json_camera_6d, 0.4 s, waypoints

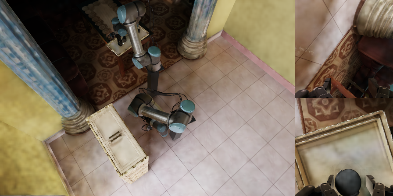R -310 -614 2127, 0 45 89, -45 -80 41, 64. L -61 170 1960, -64 -37 67, -64 -23 -74, 72. Camera 2162, 0 -46 -89
{"right": {"position": [-0.310, -0.614, 2.127], "rotation": [-0.893, 0.401, -0.205, -0.450, -0.796, 0.406], "gripper": 0.064}, "left": {"position": [-0.061, 0.170, 1.960], "rotation": [-0.427, 0.900, 0.083, -0.635, -0.234, -0.736], "gripper": 0.072}}

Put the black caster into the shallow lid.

{"right": {"position": [-0.310, -0.644, 2.067], "rotation": [-0.893, 0.397, -0.212, -0.450, -0.796, 0.405], "gripper": 0.072}, "left": {"position": [-0.061, 0.170, 1.960], "rotation": [-0.428, 0.900, 0.083, -0.634, -0.234, -0.737], "gripper": 0.072}}
